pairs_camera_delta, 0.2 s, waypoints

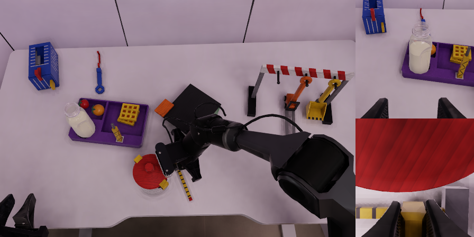R -2 126 850, -31 47 82, -37 -86 35, 16. L -294 155 574, -1 -57 82, 100 -3 -1, 33. Camera 850, -3 -44 -90

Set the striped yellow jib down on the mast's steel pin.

R: position x=+2 y=+1 z=-2 rotation rx=-0.4 ry=+0.3 rz=-0.2 grip=-10 | L: position x=+0 y=+0 z=+0 grip=+1
